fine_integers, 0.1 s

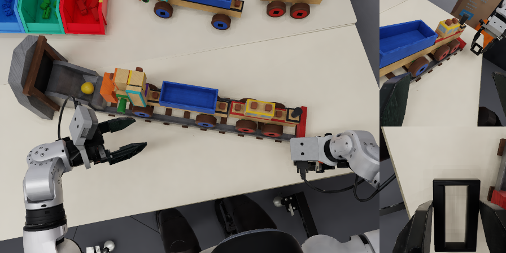R 199 -224 49, 4 26 -96, 98 -19 -1, 36. L 291 143 194, 20 -95 -23, -85 -29 44, 64. Camera 138 62 822, 23 -4 -97, -17 -98 0
19891,-22425,4941,-22771,-18737,-2942,3590,29103,14311,19411,17231,-8188,9153,6360

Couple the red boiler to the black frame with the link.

21834,-20366,9656,-22989,-18612,-3027,0,29107,14303,19393,17238,-8177,9151,6398
